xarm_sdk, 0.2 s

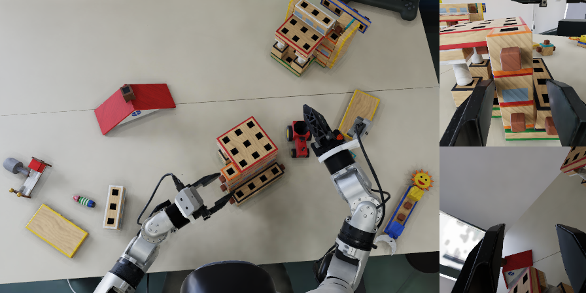R 386 -196 174, 93 36 2, 19 -45 -87, 45. L 269 -14 75, 48 -87 2, -87 -48 -2, 44. Camera 69 12 950, 31 -2 -95, -8 -100 0
right.set_servo_cartesian([385.8, -195.6, 174.1, -88.8, -29.6, -69.4])
right.set_gripper_position(455)
left.set_servo_cartesian([269.2, -13.5, 74.9, -50.0, -88.2, 169.0])
left.set_gripper_position(445)

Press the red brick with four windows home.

right.set_servo_cartesian([385.7, -195.8, 173.9, -88.9, -29.7, -69.4])
right.set_gripper_position(449)
left.set_servo_cartesian([268.7, -11.4, 75.9, -39.7, -88.3, 158.8])
left.set_gripper_position(457)
